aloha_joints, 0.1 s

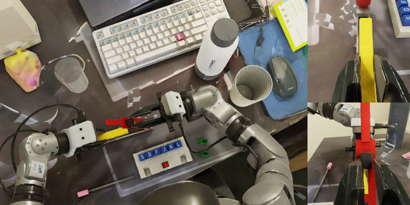R joints -32 -25 36 25 40 -21 64, 250 25 125, 1 100 5, 100 -1 -1, 14. L joints -33 60 -40 16 -25 -7 -65, 249 112 46, -2 -78 -62, -100 2 1, 18. Camera 108 26 984, 19 -6 -98, -30 -95 0
[-0.584, 1.040, -0.689, 0.277, -0.433, -0.119, -1.136, 0.22, -0.562, -0.440, 0.634, 0.440, 0.697, -0.373, 1.112, 0.17]

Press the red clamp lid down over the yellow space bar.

[-0.609, 1.000, -0.728, 0.217, -0.395, -0.021, -1.076, 0.04, -0.562, -0.440, 0.634, 0.440, 0.697, -0.373, 1.112, 0.00]
